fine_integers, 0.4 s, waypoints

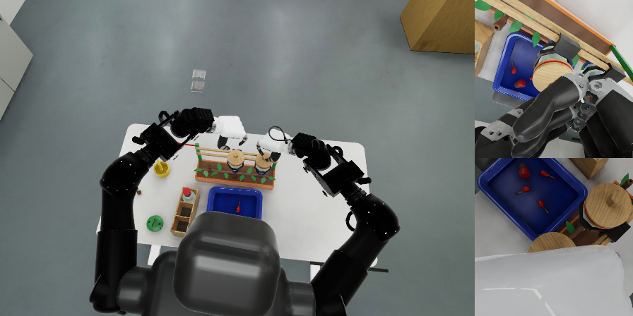R 467 -110 243, -28 29 -91, 71 70 0, 15, tips -36 136 188, -37 174 197, -41 131 146, -61 134 136, -82 139 129. L 488 2 273, -36 -20 -91, 48 -88 0, 35, tips 52 109 186, 56 179 197, 56 125 144, 76 130 135, 97 134 126. Camera -5 -34 1180, 44 2 -90, 8 -100 2
46737,-10998,24328,-10617,-25359,-2296,1497,-3647,13624,18803,-3702,17419,19699,-4127,13062,14573,-6140,13365,13620,-8228,13936,12855,48763,178,27279,28819,7421,-6122,3480,5218,10917,18559,5576,17932,19659,5580,12459,14363,7641,12972,13465,9670,13374,12553

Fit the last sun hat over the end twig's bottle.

46735,-10999,23399,-10631,-25347,-2295,0,-3648,13616,18806,-3702,17419,19699,-4127,13062,14573,-6140,13365,13620,-8228,13936,12855,48760,174,27280,28822,7425,-6119,4012,5223,11005,18556,5578,17899,19660,5580,12459,14363,7639,12972,13462,9670,13374,12553
